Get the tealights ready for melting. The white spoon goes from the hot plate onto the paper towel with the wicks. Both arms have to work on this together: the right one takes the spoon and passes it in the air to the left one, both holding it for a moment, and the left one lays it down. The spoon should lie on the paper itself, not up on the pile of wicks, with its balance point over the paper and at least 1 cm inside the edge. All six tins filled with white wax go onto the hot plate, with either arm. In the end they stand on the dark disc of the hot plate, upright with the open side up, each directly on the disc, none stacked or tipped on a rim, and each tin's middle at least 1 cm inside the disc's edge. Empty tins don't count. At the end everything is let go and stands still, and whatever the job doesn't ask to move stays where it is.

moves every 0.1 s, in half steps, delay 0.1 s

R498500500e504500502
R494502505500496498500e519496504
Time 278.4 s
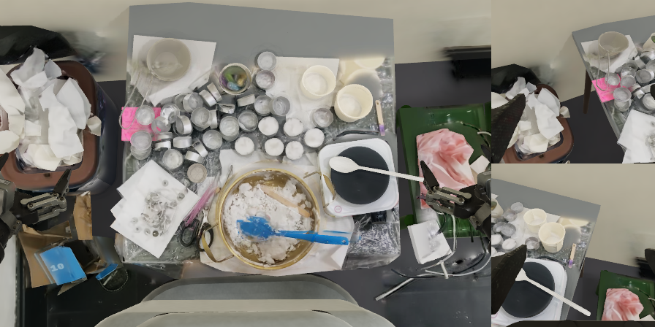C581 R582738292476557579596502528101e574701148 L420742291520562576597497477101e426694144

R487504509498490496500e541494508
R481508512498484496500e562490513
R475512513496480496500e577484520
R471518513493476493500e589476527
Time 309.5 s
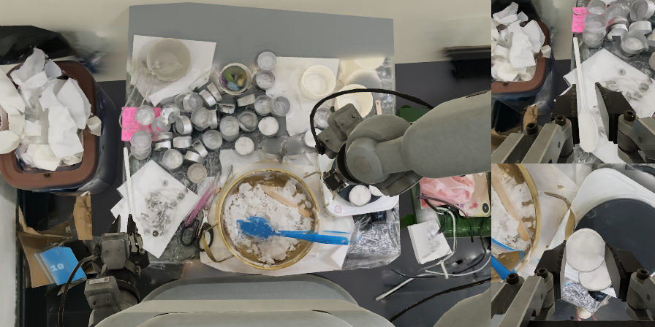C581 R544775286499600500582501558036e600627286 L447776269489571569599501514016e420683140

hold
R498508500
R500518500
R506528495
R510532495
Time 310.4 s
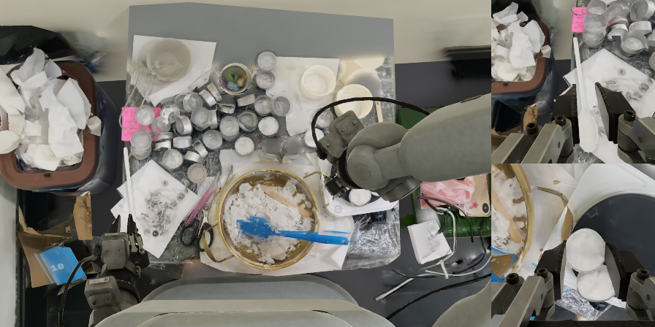C581 R545781285499600500582501558036e600632288 L447776269489571569599501514016e420683140

R502500500
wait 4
R500500500500500500514
R500500500500500500514
R500490500500500500512
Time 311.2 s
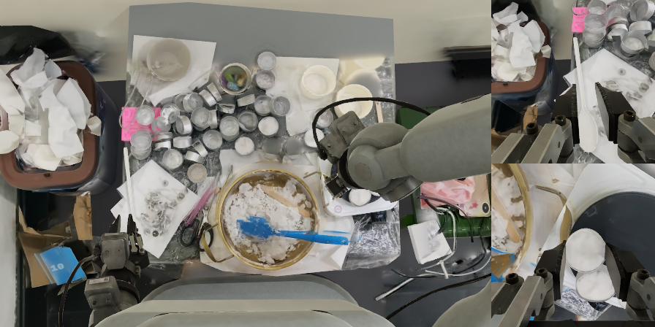C581 R546781285499600500582501558044e600631287 L447776269489571569599501514016e420683140

R500480500
R497468506500504500500
R495462513
R479470547500512500500
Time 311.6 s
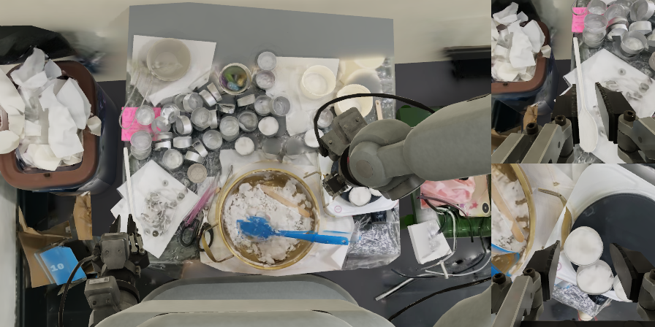C581 R545776286498600500583501556048e600629287 L447776269489571569599501514016e420683140

R466482574500522500500
R464512590502524498500
R465536586502522498500
R473560565500518500500
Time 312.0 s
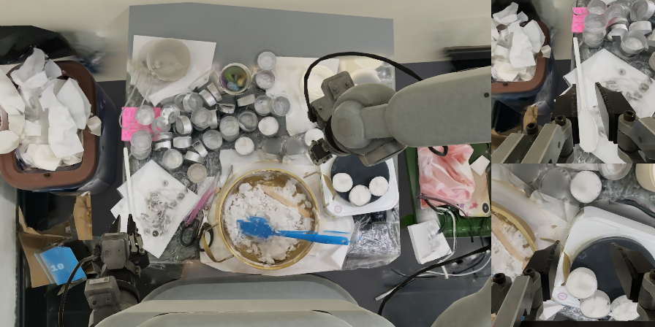C581 R538777301499600500591501541048e595631290 L447776269489571569599501514016e420683140

R479574551500514500500
R489562529500510500500
R492542521
R495520511
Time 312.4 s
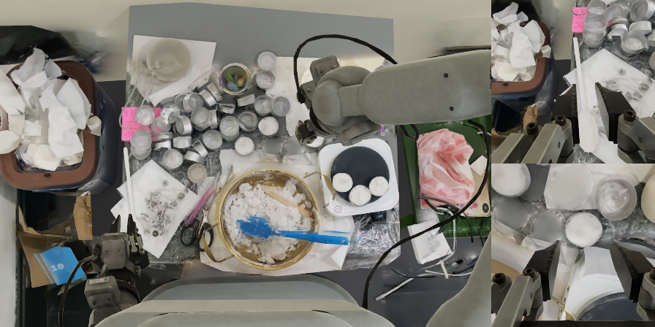C581 R535788309498600500594501535048e590639294 L447776269489571569599501514016e420683140

R496506504
hold
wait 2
R496508502500506500500
R496516502500512500500
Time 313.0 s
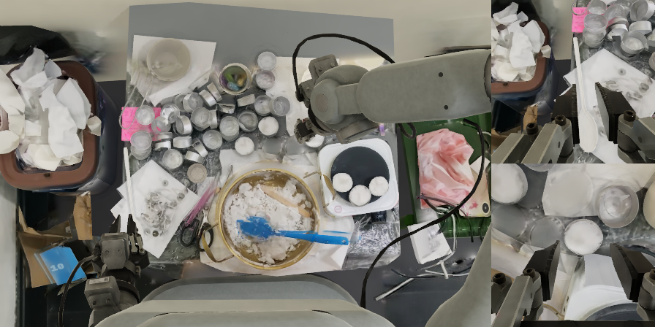C581 R535789309498600501594501533048e589642295 L447776269489571569599501514016e420683140

R498528500500512500500
R500534500500510500500
R502530500500506498500
R500522500e508530497
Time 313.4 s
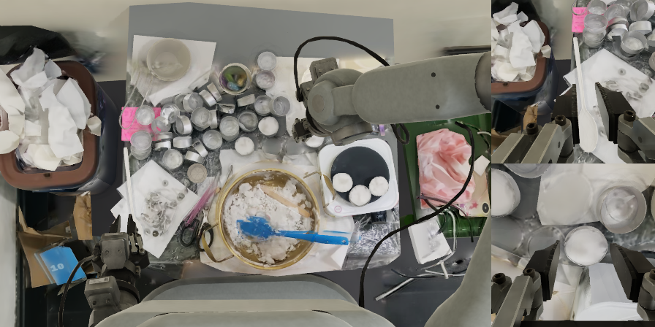C581 R535795309499600501597501526048e589646296 L447776269489571569599501514016e420683140

R498510500e511520495
R500504496
R502500496
R504502496
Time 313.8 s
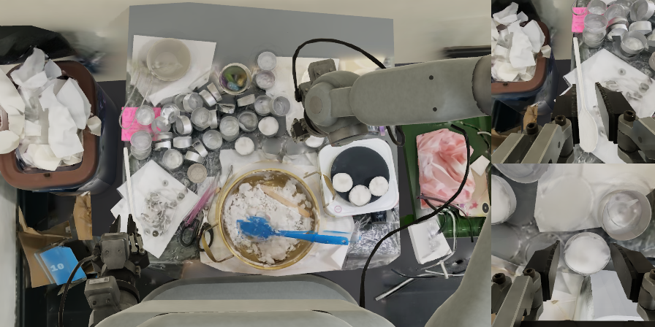C581 R534796310499600502597501526048e589649296 L447776269489571569599501514016e420683140

R503502494
R502500496
hold
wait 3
R500500500500500500460
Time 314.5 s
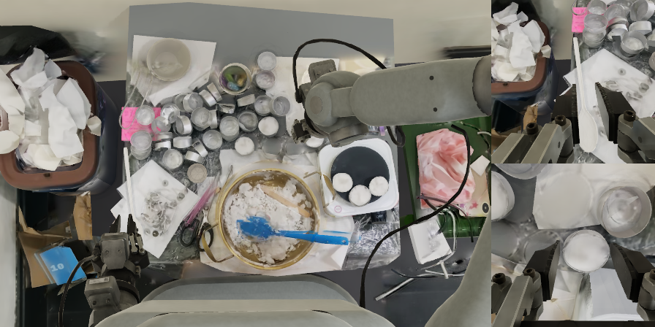C581 R534796310499600501597501526048e589649295 L447776269489571569599501514016e420683140

R500500500500500500460
R500500500500500500462
R500500500500500500462
R500500500500500500462
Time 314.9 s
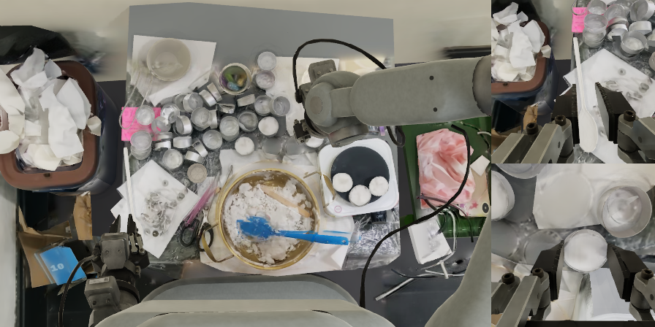C581 R534796310499600501597501526040e590648295 L447776269489571569599501514016e420683140

hold
R500498500
R500482500
R500466500
R500440502
R502422498e540454476
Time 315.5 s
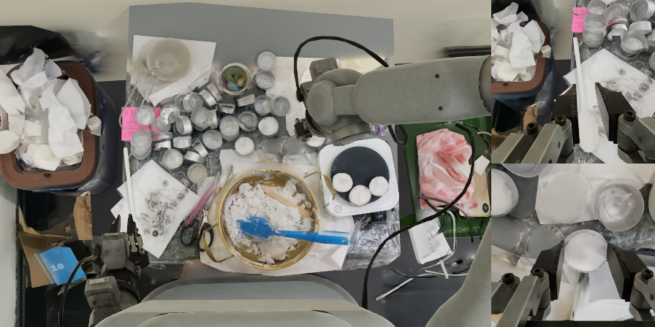C581 R535790309499600500597500526040e593644293 L447776269489571569599501514016e420683140

R513416487500496502490e554450464
R521418472500494502490
R541444455500490502490
R552470442500488502490
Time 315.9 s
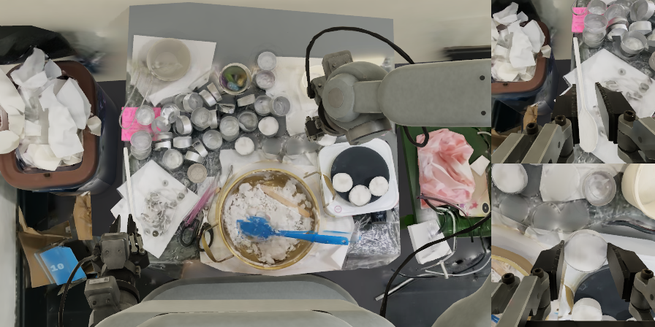C581 R540775305498600502595501530040e602636287 L447776269489571569599501514016e420683140

R546492445498492500490
R528502461
R512502485
R505502493
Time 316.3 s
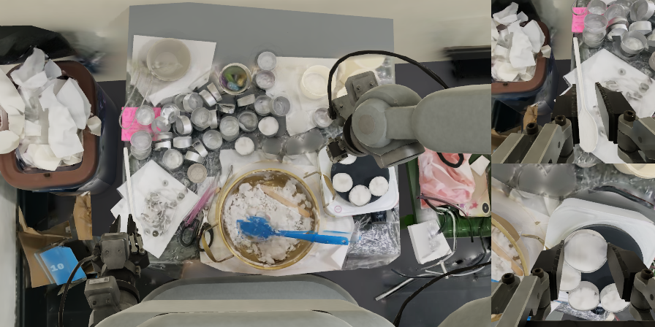C581 R547774297498600500594502534040e609633281 L447776269489571569599501514016e420683140

R498500502
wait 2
R500510502
R500520502
R500528496
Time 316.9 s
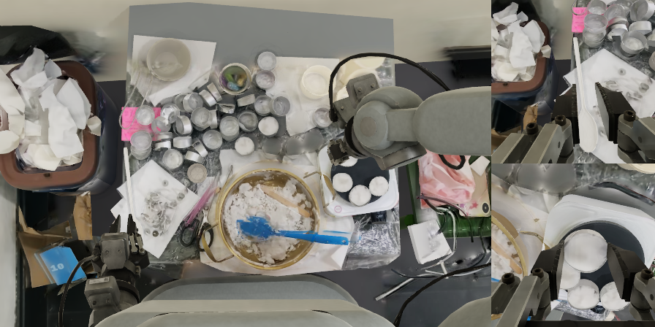C581 R547776297498600500594502534040e609634282 L447776269489571569599501514016e420683140

R499530492
R499524490
R499516492
R500508498
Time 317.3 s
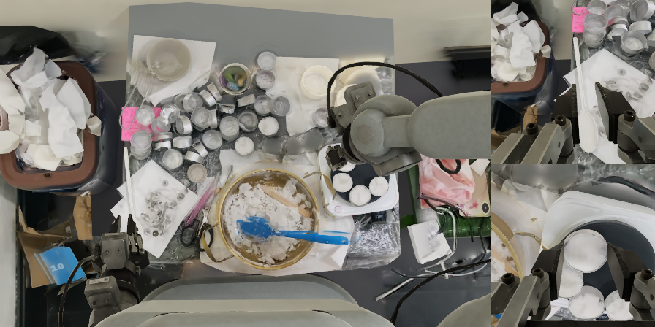C581 R547780295498600500594502534040e608637283 L447776269489571569599501514016e420683140

hold
hold
hold
R500500502502500500514
R500500502500498500509
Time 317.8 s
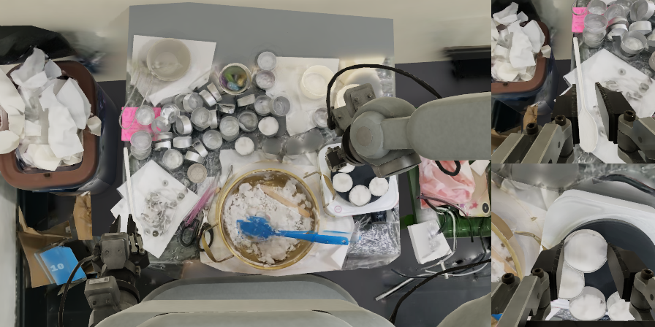C581 R547781295498600501594502534040e608637283 L447776269489571569599501514016e420683140

R500492500500498500506
R500482500
R498466498
R496456498
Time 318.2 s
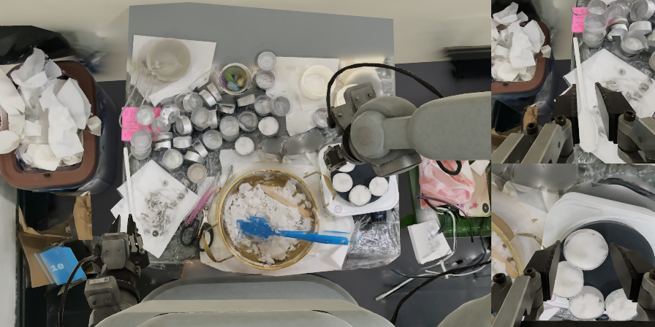C581 R547778295498600501594501534047e607635283 L447776269489571569599501514016e420683140

R471462513
R450470525
R420482543
R403492555
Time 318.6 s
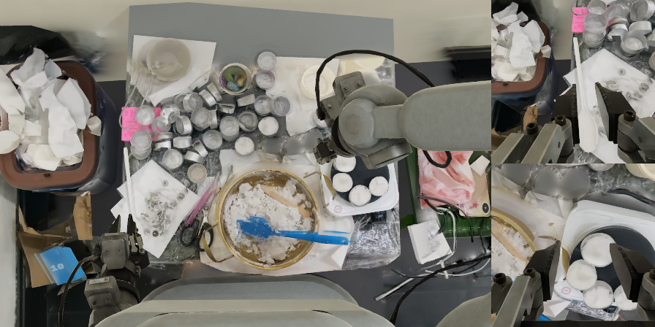C581 R538772299498600500594501534047e601633286 L447776269489571569599501514016e420683140

R392500558
R396504558
R417524547
R440542537e457564527
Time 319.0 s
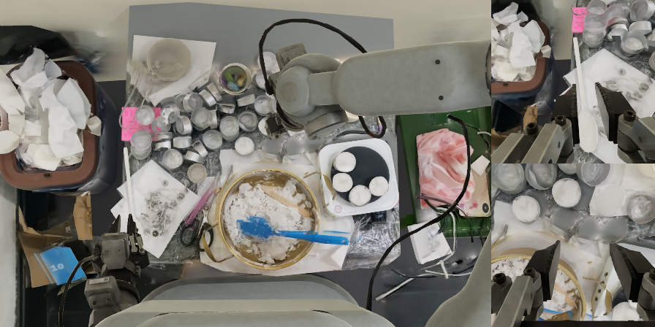C581 R517773310498600501594501535047e587638295 L447776269489571569599501514016e420683140

R471566515e482580516
R488580503
R500566496
R502544500
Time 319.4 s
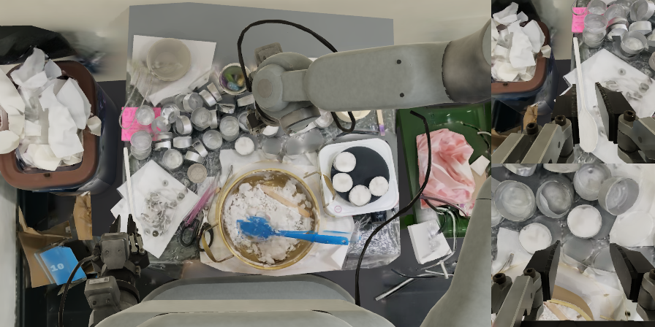C581 R513787312498600500594502535047e582649298 L447776269489571569599501514016e420683140

R500518502
R500506500e506514497
Re506510497
hold
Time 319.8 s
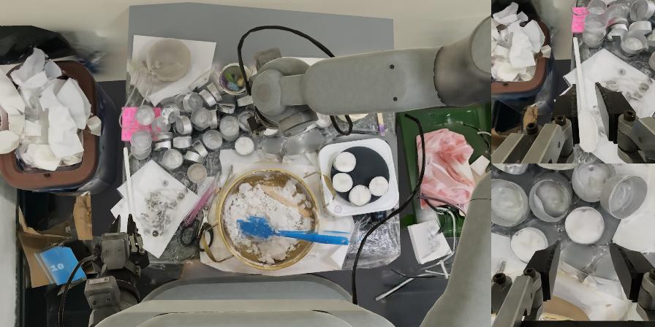C581 R513789312498600501594501534047e581652299 L447776269489571569599501514016e420683140

hold
hold
R502508502500494500500
R502514502500490500500
R504528500498488498500
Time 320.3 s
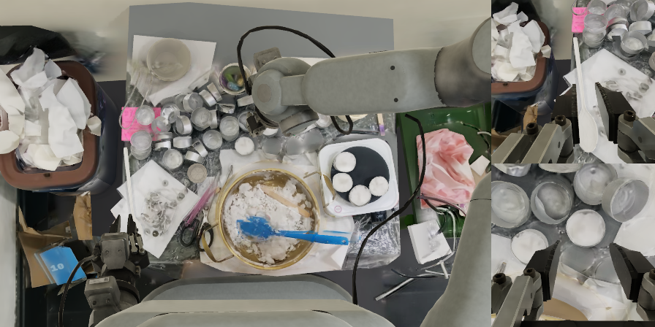C581 R513790313498600501593502538047e581653299 L447776269489571569599501514016e420683140

R502536498498488498500
R504530498
R504522498
R500510498
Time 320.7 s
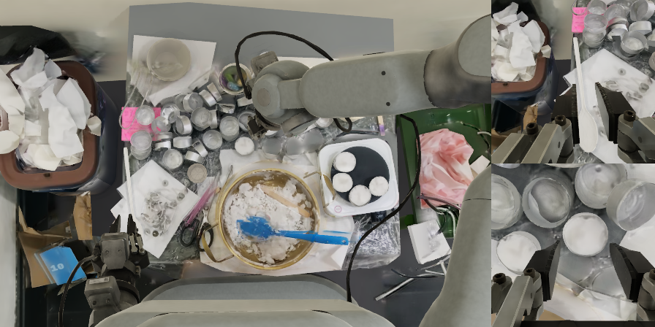C581 R513796313498600500591501542047e579656299 L447776269489571569599501514016e420683140

R500504498e490494503
Re492492503
hold
R500500504
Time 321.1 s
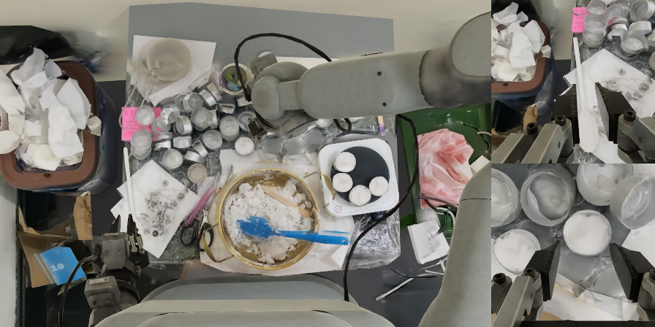C581 R514796312499600499590501543047e578656300 L447776269489571569599501514016e420683140

hold
hold
hold
R498500504
R497500506
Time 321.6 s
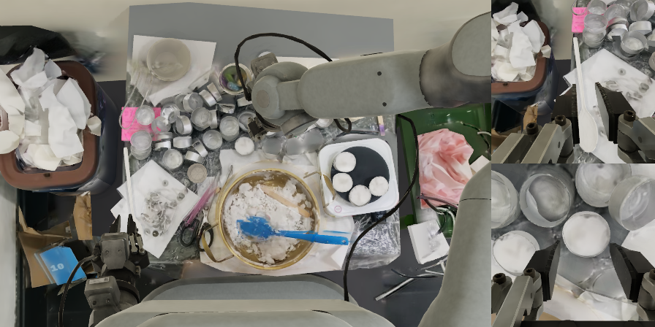C581 R514796312499600500591501542047e577656300 L447776269489571569599501514016e420683140

R495500509
R493500511
R495498507
R496500502
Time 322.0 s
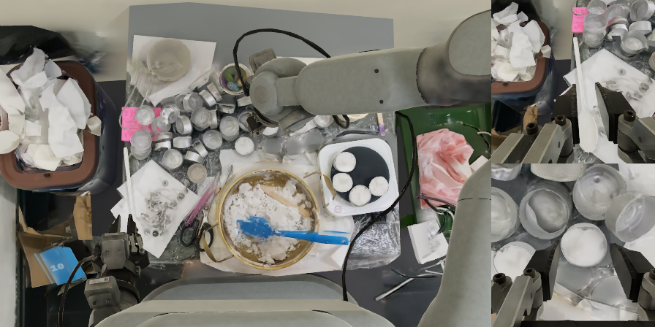C581 R513796315498600501591501542047e577656300 L447776269489571569599501514016e420683140

hold
R498500496
R499500492
R499500492
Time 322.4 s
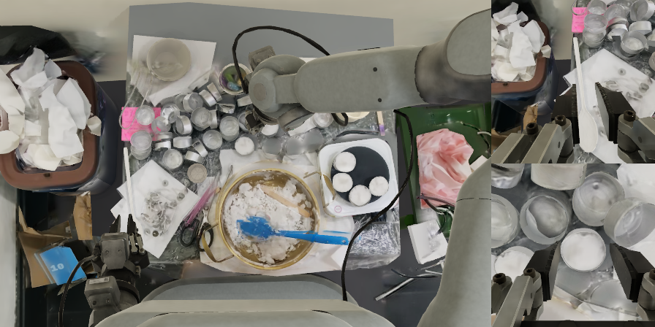C581 R512796315498600501591501542047e576656300 L447776269489571569599501514016e420683140

R500500496
hold
hold
hold
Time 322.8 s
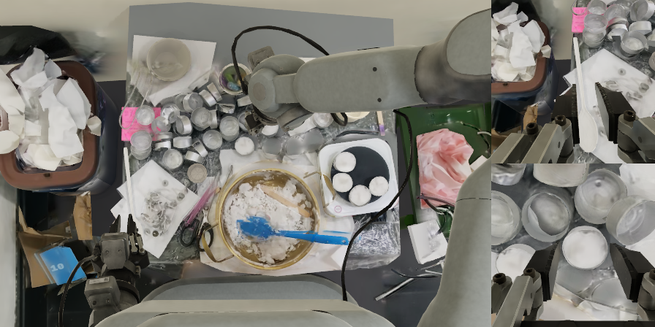C581 R512796315499600500591501542047e576656300 L447776269489571569599501514016e420683140

hold
R500500498500500500460
R500500500500500500460
R500500500500500500463
R500500500500500500463
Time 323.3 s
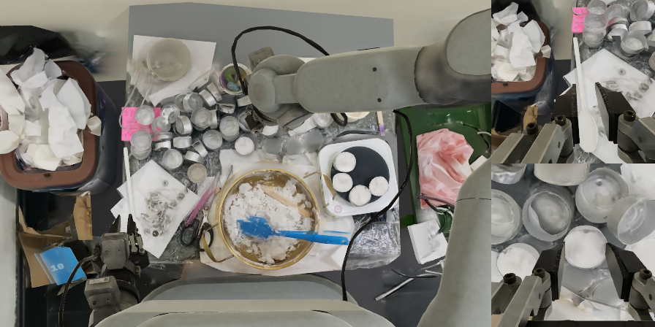C581 R512796315499600500591501542038e576656300 L447776269489571569599501514016e420683140

R500500500500500500463
hold
R500498500
R504484498
R508472497
R533454490502502500490
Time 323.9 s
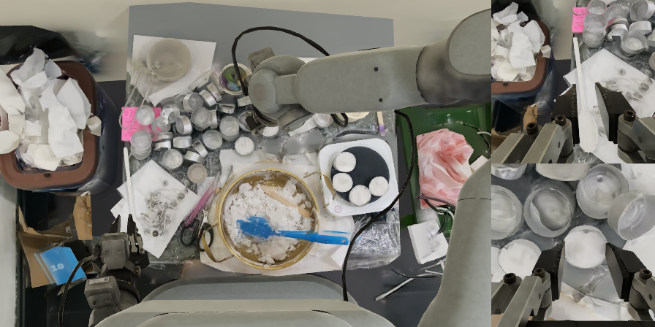C581 R513794314499600500591501542038e579653299 L447776269489571569599501514016e420683140

R554442482
R579436471500504500490
R593434466500506502490
R602436461502506500490
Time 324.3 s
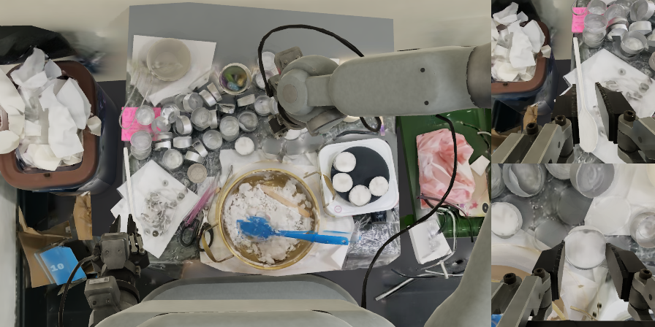C581 R528782309499600500592501540038e592643293 L447776269489571569599501514016e420683140

R600438455500504500490e586428436
R603452453500504500490e581436429
R612468456500506500490
R605490452
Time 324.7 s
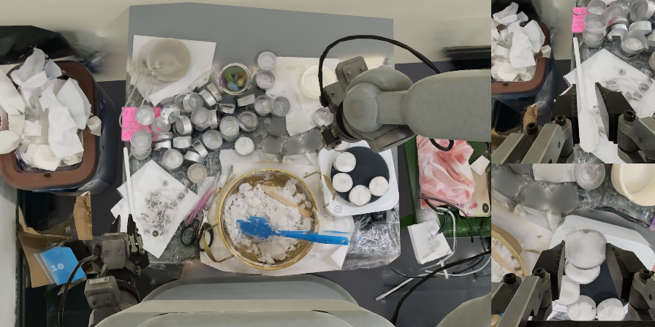C581 R550772301499600501593501537038e610633280 L447776269489571569599501514016e420683140

R596502457500506500490
R563510469e526482463
R534512482e501482492
R514506500
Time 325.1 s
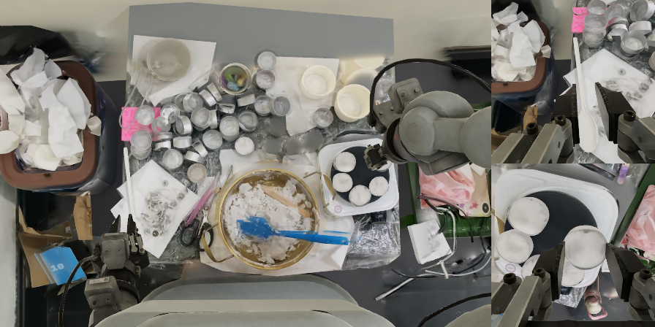C581 R563774294499600500594501535038e619630270 L447776269489571569599501514016e420683140

R506502503
R501498508
R501498508
R499498506
R501500506
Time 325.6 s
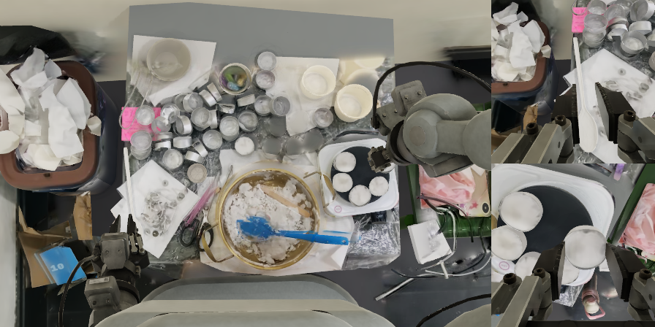C581 R564774294499600500594501535038e619629270 L447776269489571569599501514016e420683140

R500500504
hold
hold
R500510502
R500520500
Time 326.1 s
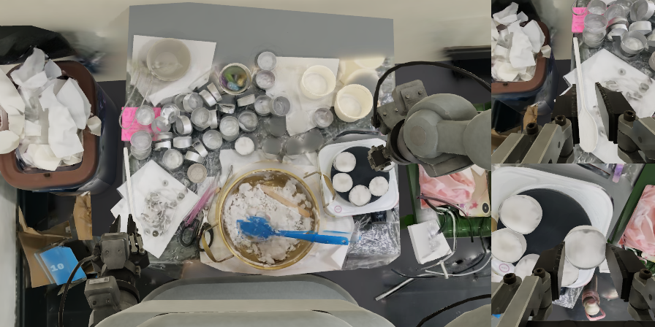C581 R564775294499600501594501534038e619630270 L447776269489571569599501514016e420683140

R499528492
R497530488
R497524488e486508518
R497516490e488502515
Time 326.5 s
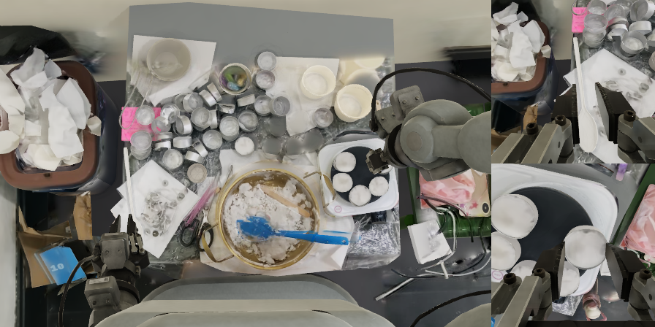C581 R564780293498600501594501534038e618632272 L447776269489571569599501514016e420683140

R501506492
R501504494
hold
hold
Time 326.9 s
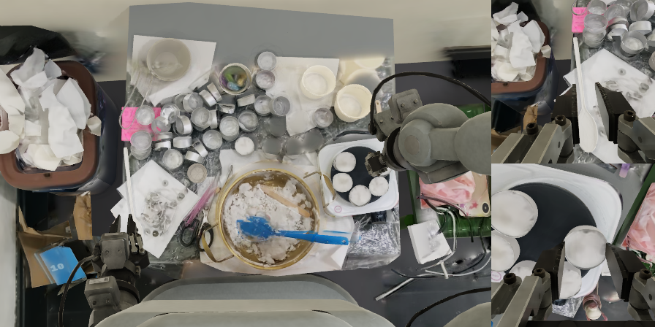C581 R564781292499600501594501534038e617632273 L447776269489571569599501514016e420683140

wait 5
R498498500500500500514
R498498500500500500514
R500486500500500500512
R500474500
R500460498
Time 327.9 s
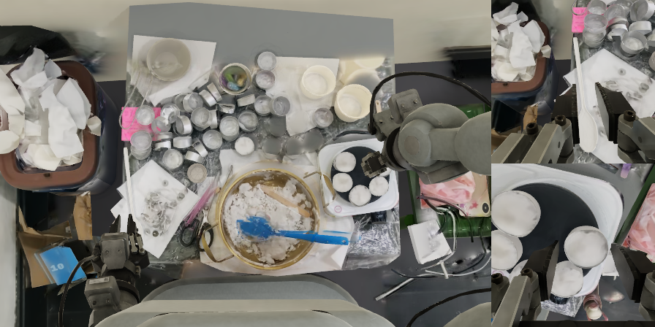C581 R564778293498600501594501534051e617631273 L447776269489571569599501514016e420683140

R498450496
R470456503498494500500
R445466510500488500500e457468533
R407480518500480500500e421478569
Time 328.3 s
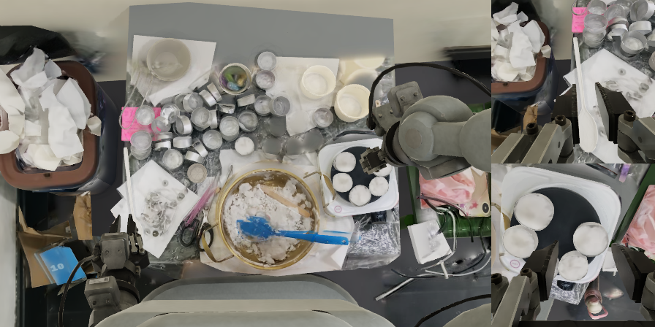C581 R558770293499600500593501537051e613626274 L447776269489571569599501514016e420683140

R382490525500476500500
R372504528500474500500
R376514528500474500500
R390532524500478500500
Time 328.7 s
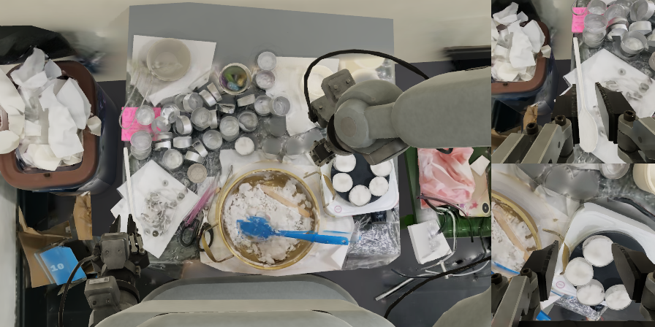C581 R533770298498600500585501553051e594627289 L447776269489571569599501514016e420683140

R401544519500480500500
R409554516500482500500e406550546
R411556518500482500500e410556538
R416556519500484498500
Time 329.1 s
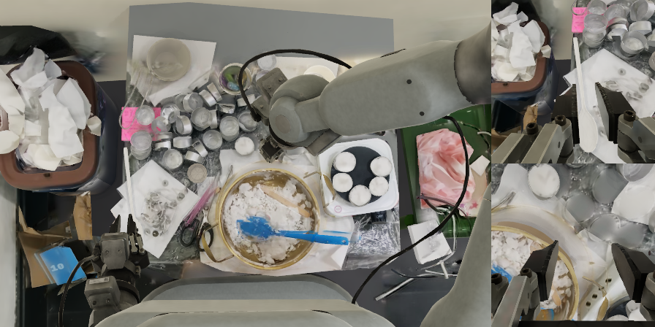C581 R513780302498600501577501564051e576636299 L447776269489571569599501514016e420683140

R418554519498484498500
R437540515498488500500e459558512
R463526512500492500500e487548505
R486514504
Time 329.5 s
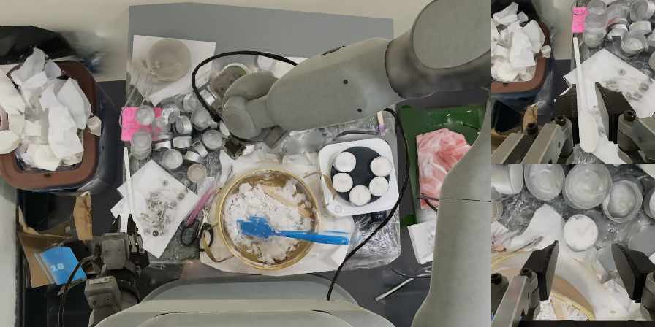C581 R500788305498600500571501570051e565645302 L447776269489571569599501514016e420683140

R496504498
hold
hold
R504500498
R504500498
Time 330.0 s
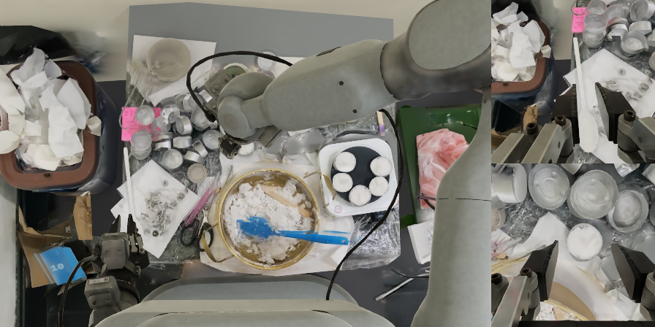C581 R500789305498600500571502571051e564648302 L447776269489571569599501514016e420683140

hold
hold
hold
R500506500
R500514500
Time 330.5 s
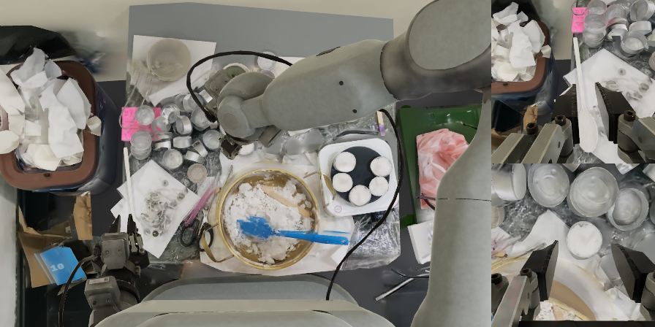C581 R500789305498600500571501571051e564648302 L447776269489571569599501514016e420683140

R500526500
R502536500
R502532500e502534500
R500522502e504528500
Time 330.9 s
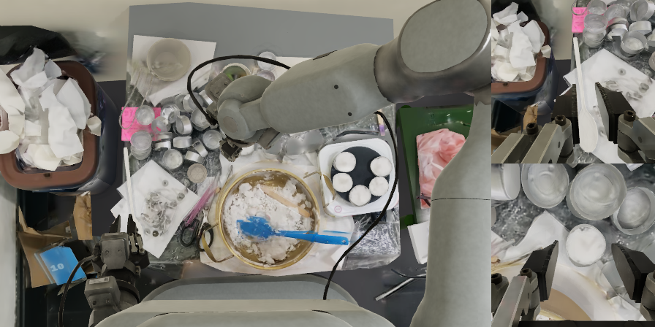C581 R500795304499600500570501571051e563652303 L447776269489571569599501514016e420683140

R498510502
hold
hold
hold
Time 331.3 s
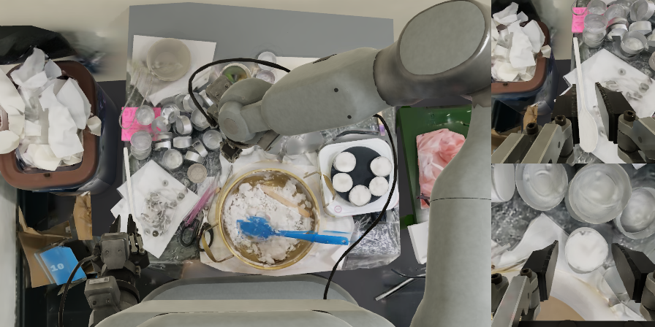C581 R500796305498600500570501571051e564654302 L447776269489571569599501514016e420683140

hold
R498500500500502500460
R498500500500502500460
R498500502500500500460
R500500502500500500467
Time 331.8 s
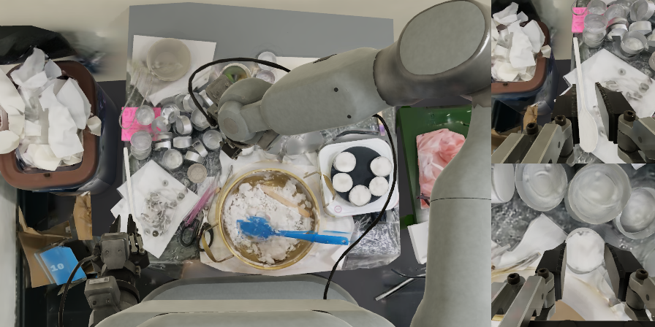C581 R500796305498600500571502571035e564654302 L447776269489571569599501514016e420683140

R500500500500500500467
R500500498500500500467
R500498500
hold
R506486499
R510472499500496500490
R538454498500488500490
